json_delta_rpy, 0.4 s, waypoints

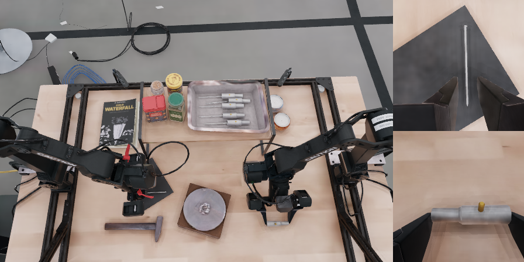R -140 -222 29, -71 -3 -70, -2 100 -2, 68. L -38 191 46, 1 -31 -95, -100 -1 -1, 17. Camera -296 31 1046, 42 -1 -91, -3 -100 0

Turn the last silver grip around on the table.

{"right": {"position": {"x": 0.1, "y": -1.0, "z": -13.9}, "rotation": {"roll": 0.2, "pitch": 8.3, "yaw": -1.6}, "grip": 0.40}, "left": {"position": {"x": 0.0, "y": 0.2, "z": -0.3}, "rotation": {"roll": 0.1, "pitch": 0.0, "yaw": 0.0}}}
